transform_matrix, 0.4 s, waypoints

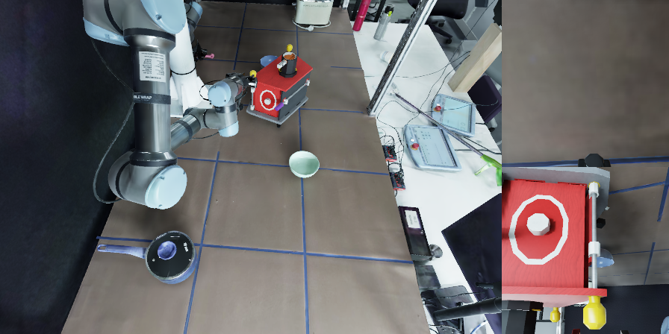R 328 -146 294, 26 88 -39, -96 28 0, 39. L -7 362 38, 10 51 -85, -99 14 -4, 16. Camera 404 -1125 1024, -3 57 -82, 100 7 1
right matrix: -0.110 -0.960 0.259 0.328 -0.378 0.281 0.882 -0.146 -0.919 -0.001 -0.393 0.294; gripper: 0.039
left matrix: -0.102 -0.989 0.103 -0.007 -0.849 0.140 0.509 0.362 -0.518 -0.036 -0.854 0.038; gripper: 0.016

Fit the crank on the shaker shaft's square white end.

right matrix: -0.110 -0.960 0.259 0.328 -0.377 0.281 0.882 -0.146 -0.920 -0.001 -0.393 0.294
left matrix: -0.106 -0.989 0.105 -0.007 -0.849 0.145 0.508 0.361 -0.517 -0.036 -0.855 0.072; gripper: 0.000
